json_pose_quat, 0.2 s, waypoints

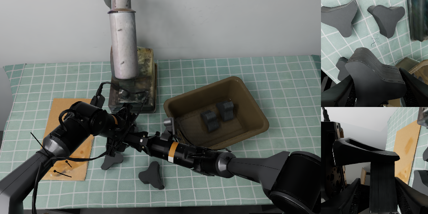R 238 109 180, 35 92 -16, 18 -23 -96, 48. L 255 114 167, 16 -21 -96, 91 -33 23, 56. Camera -7 6 853, 45 2 -89, -2 -100 -3
{"right": {"position": [0.238, 0.109, 0.180], "rotation": [0.619, -0.759, 0.043, -0.195], "gripper": 0.048}, "left": {"position": [0.255, 0.114, 0.167], "rotation": [0.134, 0.817, 0.561, 0.007], "gripper": 0.056}}

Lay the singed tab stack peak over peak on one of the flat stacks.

{"right": {"position": [0.232, 0.088, 0.180], "rotation": [0.616, -0.762, 0.051, -0.196], "gripper": 0.050}, "left": {"position": [0.261, 0.129, 0.165], "rotation": [0.134, 0.820, 0.557, 0.007], "gripper": 0.050}}
